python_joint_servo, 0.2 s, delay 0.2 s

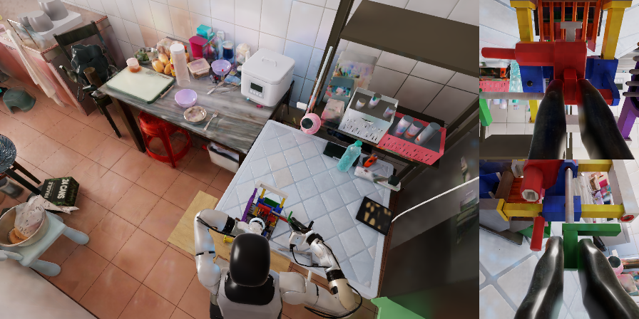R joints 10 -66 -6 -20 3 -20 18, 274 -179 169, 76 58 -29, 49 -23 84, 12. L joints -110 36 -101 -27 52 9 -68, 294 -57 162, 73 -29 -62, 39 92 3, 10. Camera -139 36 1199, 57 3 -82, 8 -100 2
right.servo_j([0.168, -1.155, -0.110, -0.341, 0.044, -0.346, 0.313])
right.gripper.move(0.012)
left.servo_j([-1.923, 0.635, -1.764, -0.466, 0.901, 0.160, -1.186])
left.gripper.move(0.010)

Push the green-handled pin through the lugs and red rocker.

right.servo_j([0.143, -1.152, -0.084, -0.381, 0.034, -0.291, 0.307])
right.gripper.move(0.000)
left.gripper.move(0.000)
